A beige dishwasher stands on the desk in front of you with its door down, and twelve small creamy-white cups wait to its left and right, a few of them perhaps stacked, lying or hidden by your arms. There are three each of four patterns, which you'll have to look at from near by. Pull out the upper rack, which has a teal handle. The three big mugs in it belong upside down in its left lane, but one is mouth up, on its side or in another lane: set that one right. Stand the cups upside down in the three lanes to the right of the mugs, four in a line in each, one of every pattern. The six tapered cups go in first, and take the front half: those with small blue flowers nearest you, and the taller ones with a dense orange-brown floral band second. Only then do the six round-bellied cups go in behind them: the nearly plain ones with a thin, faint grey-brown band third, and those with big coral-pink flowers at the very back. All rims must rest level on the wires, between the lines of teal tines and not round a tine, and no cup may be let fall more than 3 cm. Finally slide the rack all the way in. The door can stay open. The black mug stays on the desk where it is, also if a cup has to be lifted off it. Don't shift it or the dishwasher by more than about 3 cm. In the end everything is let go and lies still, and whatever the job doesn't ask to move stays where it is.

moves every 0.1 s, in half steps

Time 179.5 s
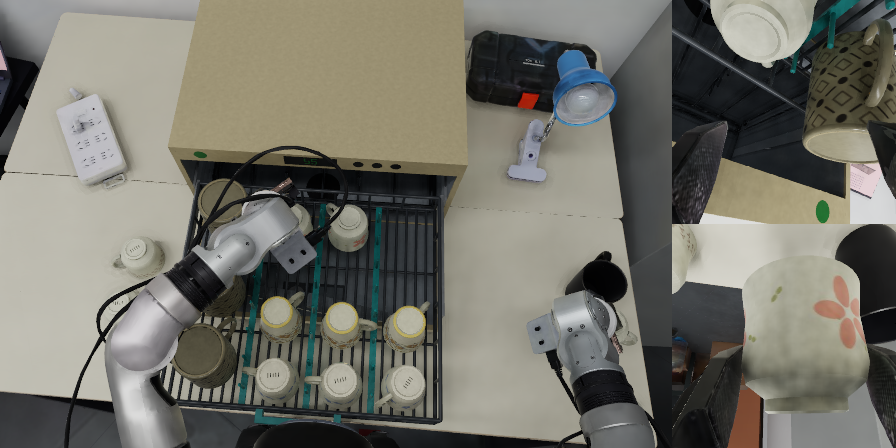C567 R604707294557581514478498598063e575655245 L473696338480587545422514439078e449653278

R432456547502466496490 L483474490500480476500
R428458549504466496490 L481476490498480474500
R426458549504466496490 L479476488498480474500
R423460552504466498490 L479480488498480474500e476484484
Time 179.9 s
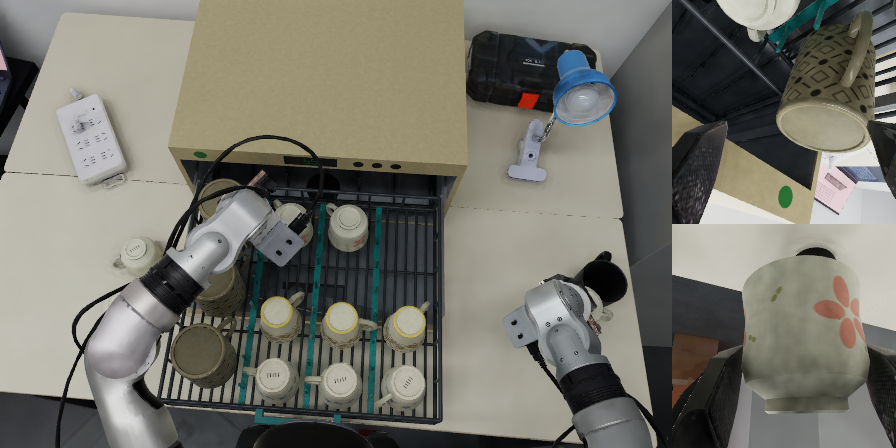C567 R593702300555581523461499592063e574653246 L468693337485589542434523429078e444652276

R421462552504466498490 L477484488496480476500e476484482
R419464554504466498490 L475490488496480476500
R419468552504466498490 L473498487494480476500
R419470552504466498490 L471496487494478476500
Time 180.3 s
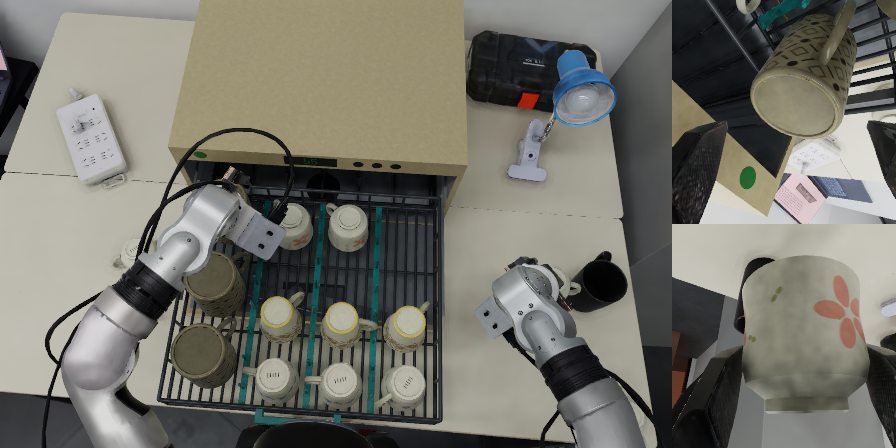C567 R581698308550580532445501584063e572652250 L462691335491592539448529420078e440650273

R416470550504468500490 L475496486494480476500
R441476538506478499490 L487496491496488482500
R443478538506480501490e486502523 L485500489496488482500
R434478541506476501490 L481504488494484480500
